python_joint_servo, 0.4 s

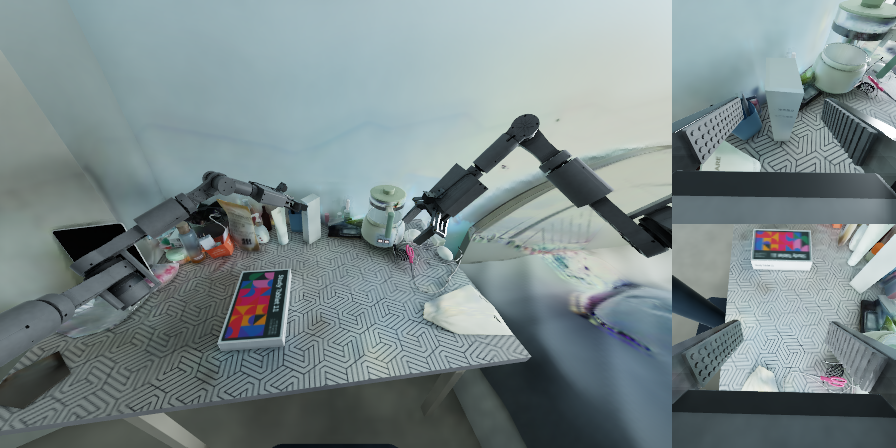R joints -38 51 75 -86 97 97 -49, 541 -200 275, -3 57 -82, 100 7 2, 81. L joints 23 79 -58 -57 -59 49 6, 805 138 206, 58 -58 -57, -71 -71 1, 79. Torso joints 26. Base. Camera 55 0 650, 81 0 -58, 0 -100 0
right.servo_j([-0.660, 0.886, 1.309, -1.501, 1.687, 1.692, -0.851])
right.gripper.move(0.081)
left.servo_j([0.393, 1.374, -1.020, -1.002, -1.024, 0.849, 0.106])
left.gripper.move(0.079)
torso.move(0.026)
base.move(0.000, 0.000, 0.000)

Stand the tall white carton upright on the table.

left.servo_j([0.367, 1.392, -1.022, -0.911, -1.075, 0.824, 0.200])
left.gripper.move(0.072)
